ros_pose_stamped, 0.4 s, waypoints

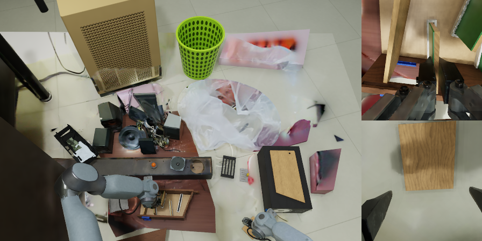R 232 -362 36, 0 0 -100, -71 -70 0, 94. L 331 158 82, -8 0 -100, 15 -99 -1, 6. Camera 74 -16 1528, 48 3 -88, 2 -100 -2
right_pose: {position: {x: 0.2323, y: -0.3618, z: 0.0359}, orientation: {x: 0.922, y: -0.387, z: 0.001, w: 0.001}}
right_gripper: {position: 0.0935}
left_pose: {position: {x: 0.3306, y: 0.1578, z: 0.0815}, orientation: {x: -0.996, y: -0.076, z: 0.041, w: 0.003}}
left_gripper: {position: 0.0058}

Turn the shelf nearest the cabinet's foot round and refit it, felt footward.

right_pose: {position: {x: 0.2321, y: -0.3618, z: 0.0358}, orientation: {x: 0.922, y: -0.387, z: 0.000, w: 0.002}}
right_gripper: {position: 0.0938}
left_pose: {position: {x: 0.3272, y: 0.1562, z: 0.0755}, orientation: {x: -0.996, y: -0.077, z: 0.045, w: 0.000}}
left_gripper: {position: 0.0000}
